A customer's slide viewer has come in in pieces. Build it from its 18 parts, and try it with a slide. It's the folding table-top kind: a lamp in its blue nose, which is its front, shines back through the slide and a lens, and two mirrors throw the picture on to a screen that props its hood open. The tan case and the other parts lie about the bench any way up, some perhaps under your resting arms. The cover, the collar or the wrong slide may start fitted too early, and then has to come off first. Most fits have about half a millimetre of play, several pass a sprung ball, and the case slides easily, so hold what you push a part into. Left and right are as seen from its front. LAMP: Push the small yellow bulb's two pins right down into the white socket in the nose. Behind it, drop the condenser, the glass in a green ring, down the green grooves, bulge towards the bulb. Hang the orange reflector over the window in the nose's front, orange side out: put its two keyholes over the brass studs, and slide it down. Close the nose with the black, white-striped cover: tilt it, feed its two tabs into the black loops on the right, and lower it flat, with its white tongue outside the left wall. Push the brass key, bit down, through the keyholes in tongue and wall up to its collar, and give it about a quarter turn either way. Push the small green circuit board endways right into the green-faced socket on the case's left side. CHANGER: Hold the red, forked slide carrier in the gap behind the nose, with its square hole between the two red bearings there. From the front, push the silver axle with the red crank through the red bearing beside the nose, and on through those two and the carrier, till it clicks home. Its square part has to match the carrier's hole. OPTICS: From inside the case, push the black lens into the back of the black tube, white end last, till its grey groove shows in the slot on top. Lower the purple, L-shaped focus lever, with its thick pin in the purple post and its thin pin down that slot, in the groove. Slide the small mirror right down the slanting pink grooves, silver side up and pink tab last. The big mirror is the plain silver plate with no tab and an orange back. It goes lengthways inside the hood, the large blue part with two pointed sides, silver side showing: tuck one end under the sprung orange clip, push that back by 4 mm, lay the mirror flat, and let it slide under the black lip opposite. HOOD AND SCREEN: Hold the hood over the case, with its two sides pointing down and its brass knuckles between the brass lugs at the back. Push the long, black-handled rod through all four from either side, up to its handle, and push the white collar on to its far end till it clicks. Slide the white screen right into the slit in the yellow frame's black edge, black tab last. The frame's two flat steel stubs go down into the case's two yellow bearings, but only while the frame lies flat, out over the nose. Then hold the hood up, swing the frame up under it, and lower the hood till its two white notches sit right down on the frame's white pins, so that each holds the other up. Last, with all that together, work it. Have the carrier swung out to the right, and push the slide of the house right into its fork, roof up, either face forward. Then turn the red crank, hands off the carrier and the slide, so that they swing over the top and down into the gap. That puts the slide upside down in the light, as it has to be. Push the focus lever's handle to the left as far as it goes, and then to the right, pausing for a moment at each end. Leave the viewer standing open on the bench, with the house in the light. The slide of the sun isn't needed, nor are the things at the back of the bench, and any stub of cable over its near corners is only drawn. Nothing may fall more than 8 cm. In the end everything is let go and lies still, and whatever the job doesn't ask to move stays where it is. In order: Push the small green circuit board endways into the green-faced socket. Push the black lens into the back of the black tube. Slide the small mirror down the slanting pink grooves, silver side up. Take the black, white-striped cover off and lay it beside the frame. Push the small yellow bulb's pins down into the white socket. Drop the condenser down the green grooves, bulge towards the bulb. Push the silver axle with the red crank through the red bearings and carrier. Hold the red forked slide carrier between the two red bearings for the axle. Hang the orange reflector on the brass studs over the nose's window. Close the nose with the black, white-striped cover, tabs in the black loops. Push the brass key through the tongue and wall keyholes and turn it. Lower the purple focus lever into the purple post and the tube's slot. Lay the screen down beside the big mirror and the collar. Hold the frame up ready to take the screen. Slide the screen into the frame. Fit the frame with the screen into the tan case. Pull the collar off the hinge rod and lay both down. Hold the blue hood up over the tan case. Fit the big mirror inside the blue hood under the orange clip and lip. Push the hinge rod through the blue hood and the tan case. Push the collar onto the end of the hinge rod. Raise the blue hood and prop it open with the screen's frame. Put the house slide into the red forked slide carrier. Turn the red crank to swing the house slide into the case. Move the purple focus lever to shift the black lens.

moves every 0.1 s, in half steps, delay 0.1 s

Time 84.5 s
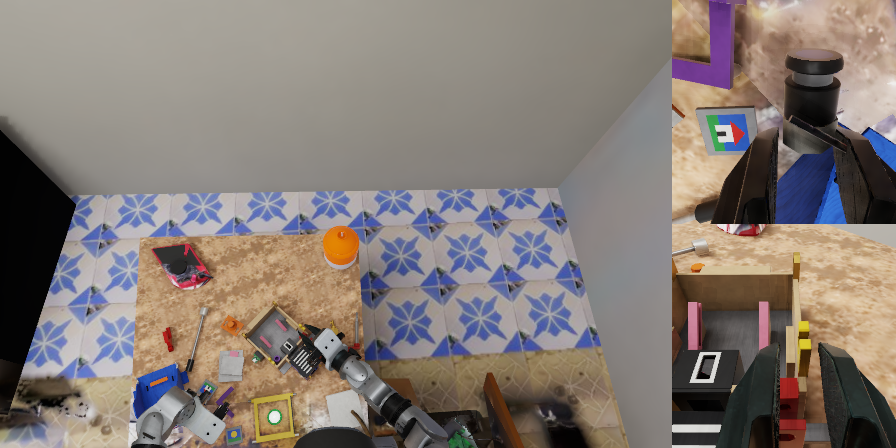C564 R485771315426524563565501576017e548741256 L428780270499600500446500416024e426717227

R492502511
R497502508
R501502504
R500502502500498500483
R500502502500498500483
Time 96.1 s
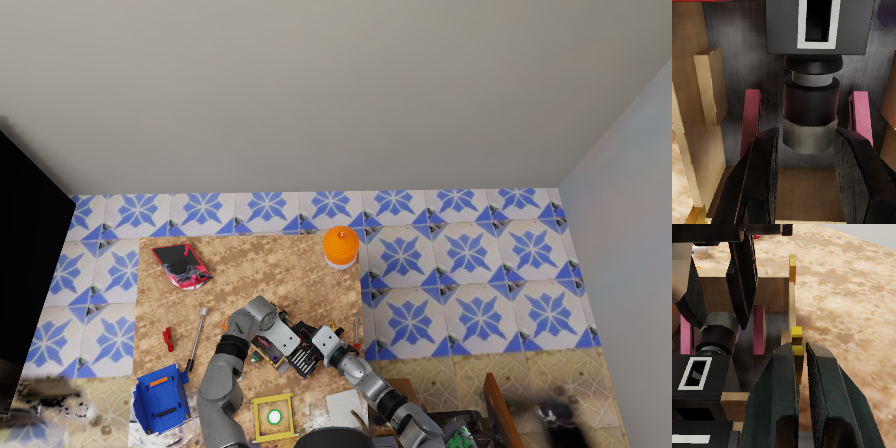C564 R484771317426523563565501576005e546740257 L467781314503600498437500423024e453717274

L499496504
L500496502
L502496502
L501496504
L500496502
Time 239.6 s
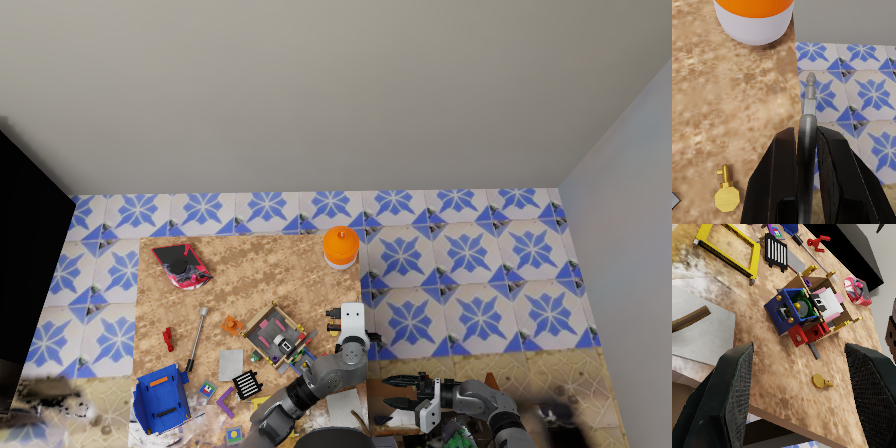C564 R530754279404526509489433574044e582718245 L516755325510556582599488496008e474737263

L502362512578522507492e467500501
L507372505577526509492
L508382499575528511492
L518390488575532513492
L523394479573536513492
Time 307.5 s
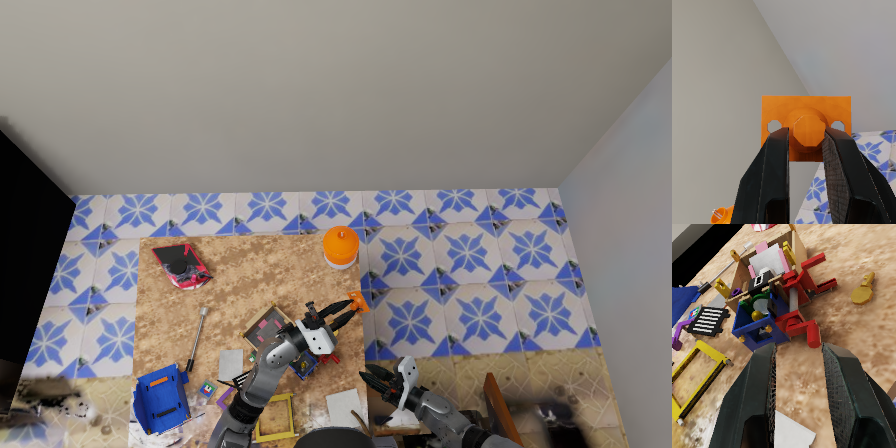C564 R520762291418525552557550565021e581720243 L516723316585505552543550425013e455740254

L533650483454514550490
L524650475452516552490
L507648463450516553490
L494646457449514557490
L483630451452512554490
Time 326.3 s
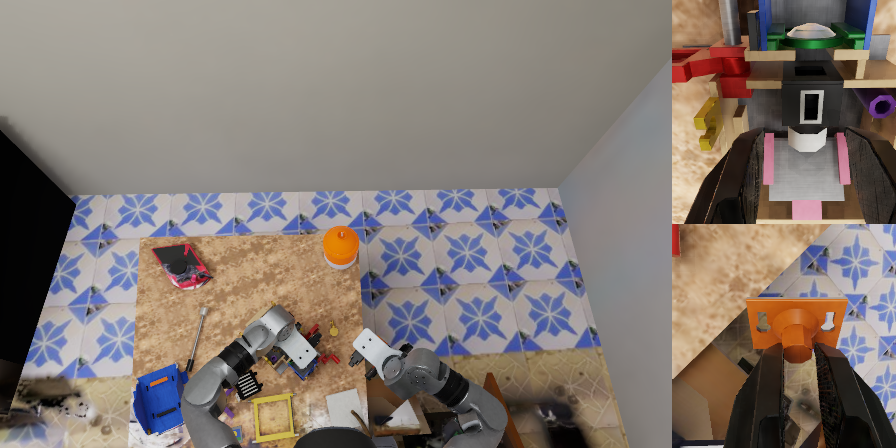C564 R529761301485588546565474571013e570720264 L476772307500600498433498426037e447714272

R496498497 L497518495
R496498497 L497518495e502496502
R496496497 L497516495e501494504
R496496497 L495516495
R496496497 L494516497498494500500
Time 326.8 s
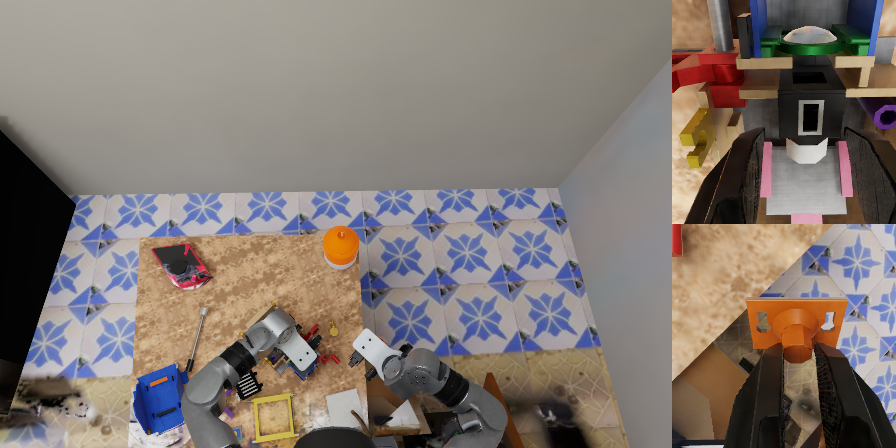C564 R529761301485588546565474571013e570720264 L475775306499600499432498427037e448715272

R496498497 L496516499
R496498497 L498516498
R496498497 L497518495
R496496497 L497518495
R496496497 L497518495
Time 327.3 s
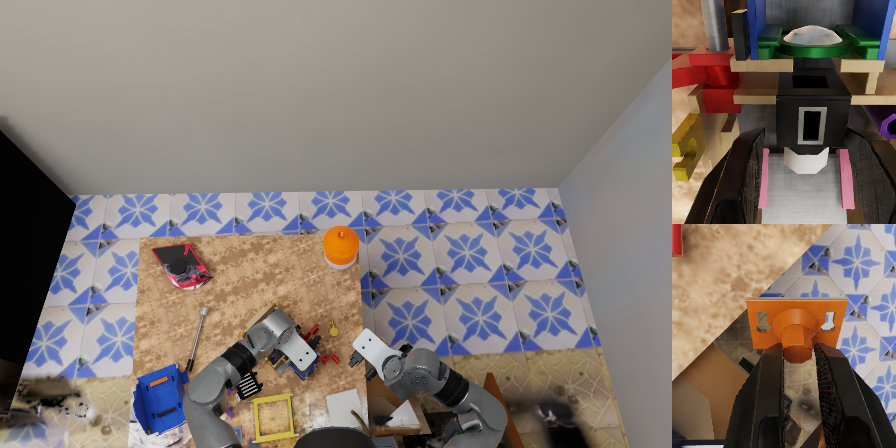C564 R529761301484588546565474571013e570720264 L475778307499600499434498425037e448715272

R496496497 L497516495
R496498497 L496510497
R496498497 L496508497
R496496497 L496506497498500502462
R496496497 L496506497498500502462
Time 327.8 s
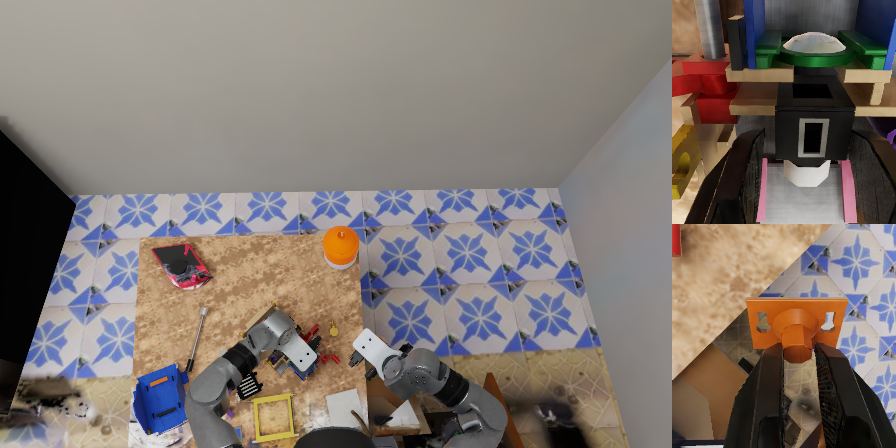C564 R529761301485588546565474571014e570720264 L475779306499600498434498425035e449716272

R496498497 L496506497498500500469
R496498497 L499504496498498500469
R496496497 L499504496498498500469
R496496497 L499504496
R496498497 L499506496
R496498497 L499506496
R496498497 L499504496
R496498497 L499504496
R496498497 L499504496
R496496497 L499506496
R496496497 L499506496
R496498497 L499506496
R496498497 L499504496
R496496497 L497504495
R496496497 L499506496
R496498497 L499504496
R496498497 L499506496
R496496497 L499506496
R496496497 L499506496
R496498497 L497504495
R496498497 L499504496
R496498497 L499504496
R496498497 L497504495
R496496497 L499504496
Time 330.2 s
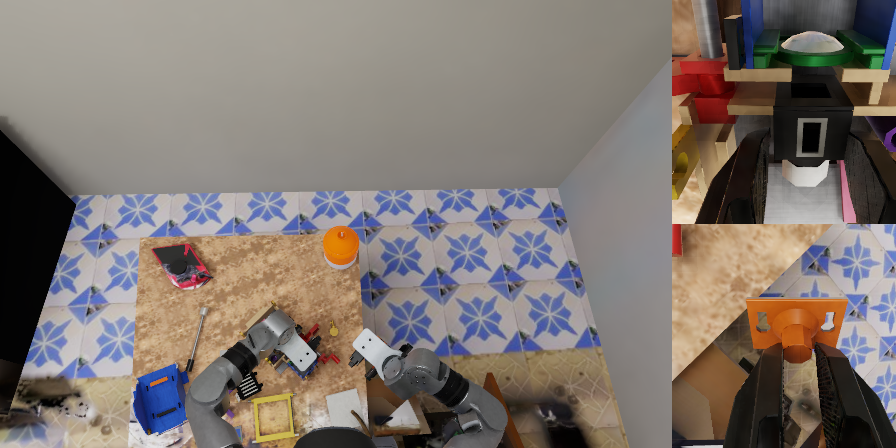C564 R529761301484588546565474571014e570720264 L475779306499600498434498425032e449716272

R496496497 L499504496
R496496497 L499504496
R496496497 L499504496
R496498497 L499504496
R498498498 L503498505500490500490
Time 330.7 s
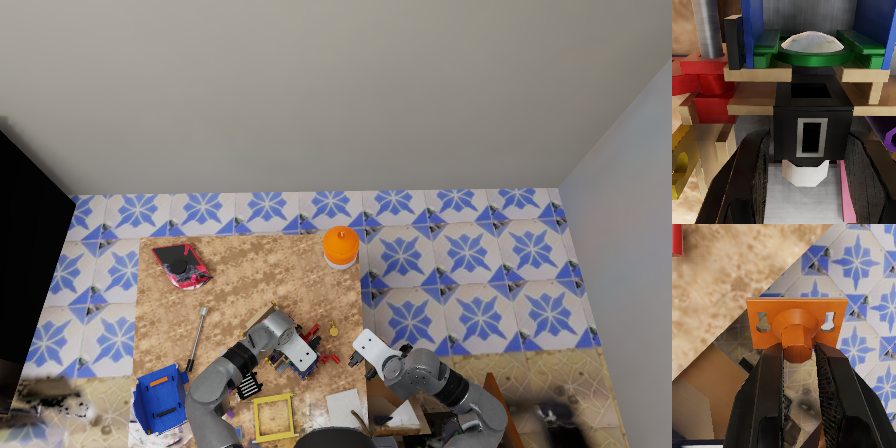C564 R529761300484588546565474571014e570720264 L475779306499600498434498425032e449716272

R498498500 L508492511500482500490
R496496499 L510492516500476500490
L510494518500476498490
L508494517500478498490
R498498498 L506494517502480500490
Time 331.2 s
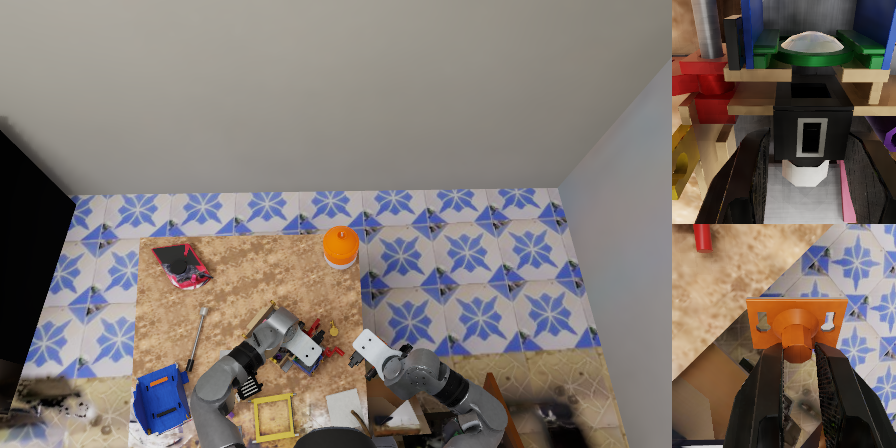C564 R529761300484588546565474571014e570720264 L477779308499600498442498418032e451717273

L504496515502482500490
L504498515502482500490
L502498512502486498490
L499498508500490500490
L495498505
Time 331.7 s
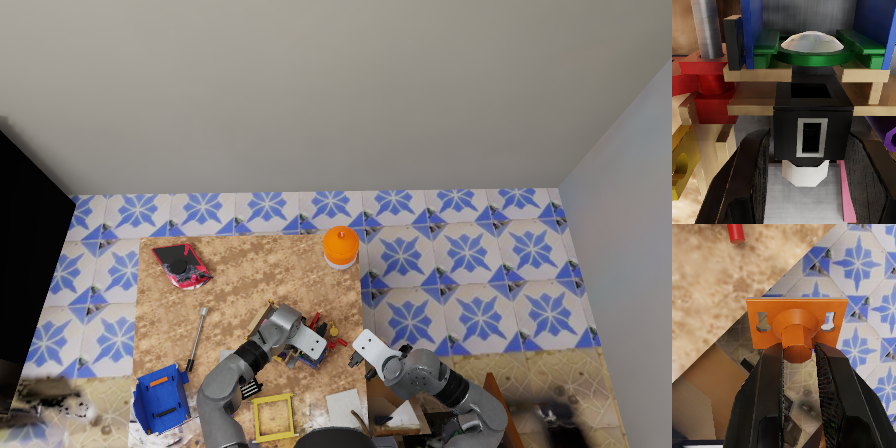C564 R529760300484588546565475572014e570720264 L478779310499600498451498413032e454717274

L495498505
L497498504
L497498504
L497498504
L497498504
L495498503
R488508498504494511490 L497498504
R476516497509490524490 L497498504
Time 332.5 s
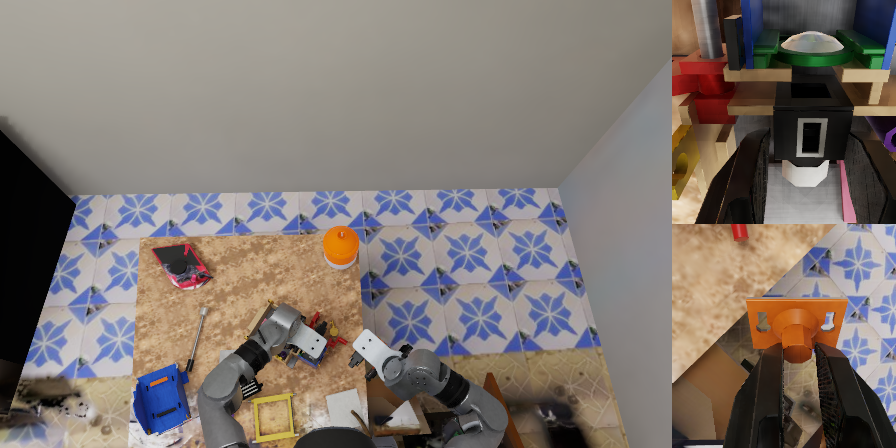C564 R529761300482588545565476572014e571721263 L478779310499600498452498412032e454717274

R462522500518486541490 L497498504
R447522504526480554490e537514429 L495498503
R437524505532476559490 L495498503
R425524499533470563490 L497498504
R428526496529472563490 L497498504
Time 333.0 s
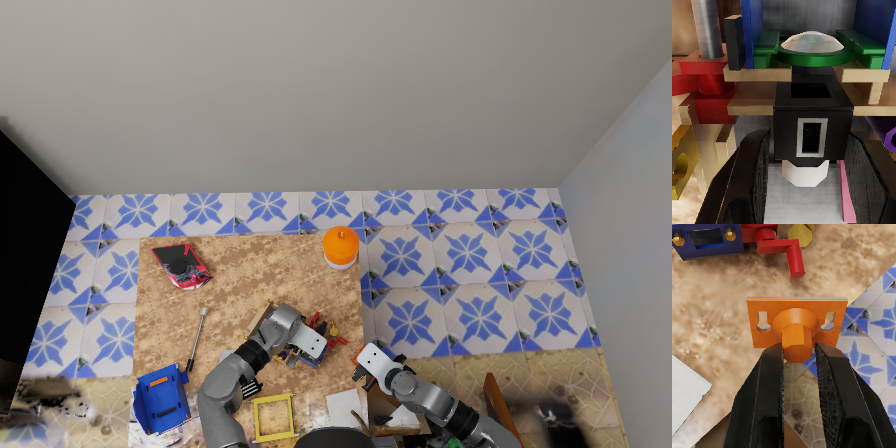C564 R520769297450571549563491577014e576726250 L478779310499600498452498412032e454717274

R434530492529472563490 L495498503
R443528490524474554490 L495498503
R453528487522478546490 L495498503
R468522485515482533490 L497498504
R476520484511488524490 L495498503
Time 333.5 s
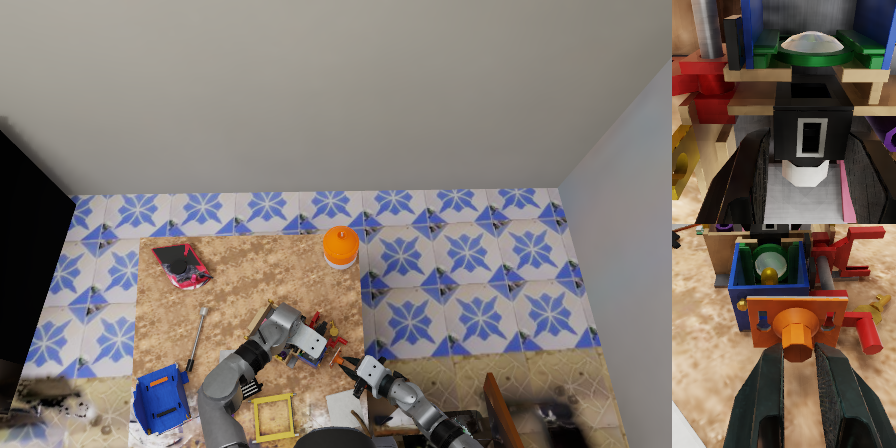C564 R508775297419534548552502585014e569736242 L478779310499600498452498412032e454717274

R488514486504492513490 L495498503
R489506490501494506490 L497498504
R493502491 L497498504
R491500493 L497498504
R491500493 L497498504
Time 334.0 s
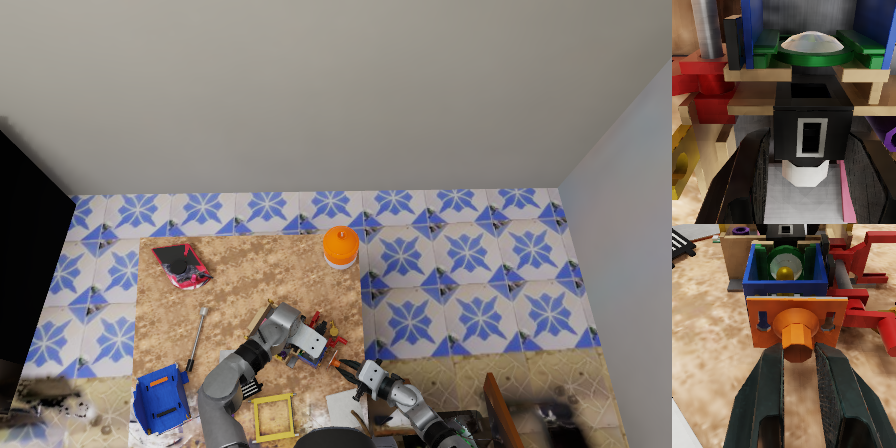C564 R507777296415526546549502587014e565739242 L478779310499600498452498412032e454717274

R493500493 L497498504
R491500493 L498498502
R493500493 L498498502
R493500493 L498498502
R493500493 L495498503
R493500493 L495498503
R493500493 L495498503
R493500495 L498498502
R494500497 L498498502
R496500497 L496498501
R496498497 L495498503
